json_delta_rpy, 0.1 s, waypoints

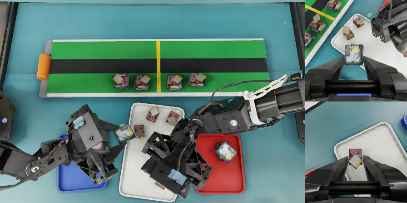R -136 -27 43, -51 32 -80, 54 84 -2, 25. L -43 82 91, 36 -64 -68, -87 -49 1, 36. Camera -133 0 685, 28 0 -96, 0 -100 0

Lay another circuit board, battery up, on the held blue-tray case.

{"right": {"position": {"x": 50.1, "y": 16.9, "z": 50.2}, "rotation": {"roll": 1.3, "pitch": -0.1, "yaw": -5.3}, "grip": 0.00}, "left": {"position": {"x": 0.0, "y": 0.9, "z": 0.5}, "rotation": {"roll": -0.1, "pitch": 0.0, "yaw": -0.2}, "grip": 0.00}}
